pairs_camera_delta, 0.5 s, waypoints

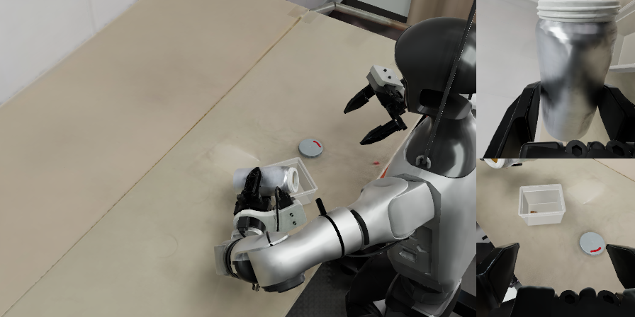R 229 -66 1311, -81 53 26, -25 -70 67, 84. L 41 43 1233, 17 -66 73, 30 74 60, 48. Camera 1036, 0 -68 -73

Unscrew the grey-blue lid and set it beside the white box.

R: position x=+0 y=+0 z=+0 rotation rx=+0.0 ry=-0.1 rz=+0.0 grip=+1 | L: position x=-27 y=+38 z=+2 rotation rx=-3.0 ry=+26.8 rz=-45.4 grip=-44
